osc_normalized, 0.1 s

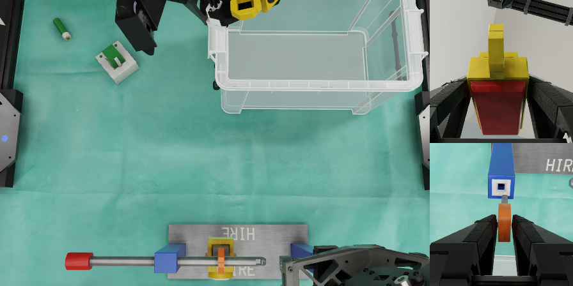R -197 -142 217, 2 0 -100, -3 100 0, 9. L 129 -52 308, -40 -85 33, -24 -26 -94, 44. Camera -132 2 687, 19 1 -98, 1 -100 -1

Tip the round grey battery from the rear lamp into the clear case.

[-0.003, -0.001, -0.004, 0.000, -0.004, -0.001, 1.00, -0.002, 0.001, -0.040, 0.142, -0.119, 0.004, 0.01]
